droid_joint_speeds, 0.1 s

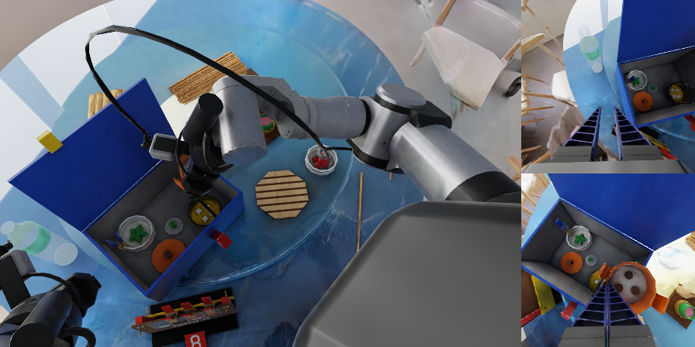R joints -62 -44 37 -100 -58 83 -69, 487 -99 173, 41 27 -87, 56 -83 0, 4. L joints -74 77 -65 -120 60 65 29, 470 199 211, 57 -10 -82, -17 -98 0, 27. Camera 161 37 825, 31 -34 -89, -74 -67 0

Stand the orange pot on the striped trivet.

[0.77, -0.67, -0.51, -0.84, -0.38, 0.03, -0.31, 1.00, 0.00, 0.00, 0.00, 0.00, 0.00, 0.00, 0.00, 0.73]
